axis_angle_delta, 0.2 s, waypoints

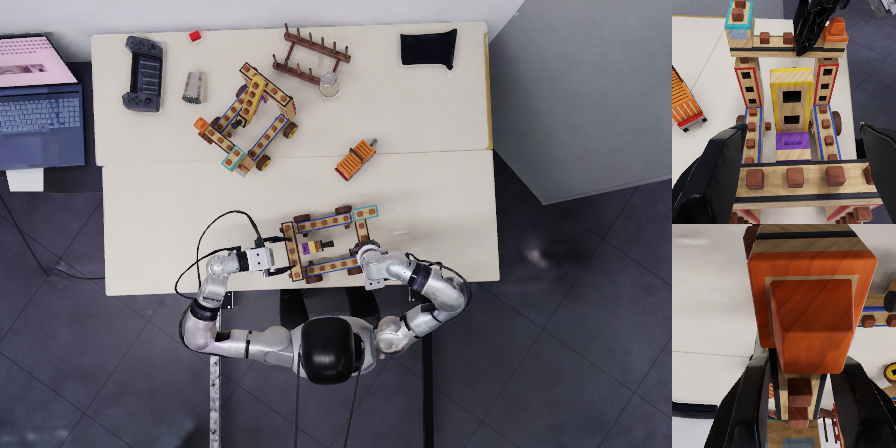R 239 -103 200, 31 3 -95, -12 99 0, 31. L 234 93 275, 8 -91 -41, -100 -8 -2, 62. Camera 240 -24 1505, 5 -1 -100, -9 -100 0

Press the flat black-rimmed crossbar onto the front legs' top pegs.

right position: 0.0 0.0 -0.5; rotation: -0.06 0.64 -0.76 0.2; gripper: 0.0
left rotation: -0.25 0.02 -0.97 0.1; gripper: 6.3
